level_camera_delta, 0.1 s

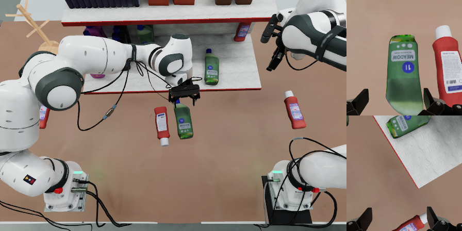R 415 734 527, 1 100 0, 49 0 87, 89. L 53 946 419, 7 90 -43, -99 2 -12, 88. Camera 1044, 0 93 36, 100 0 0

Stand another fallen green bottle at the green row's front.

R500500500500500500499 L494514484498497503501
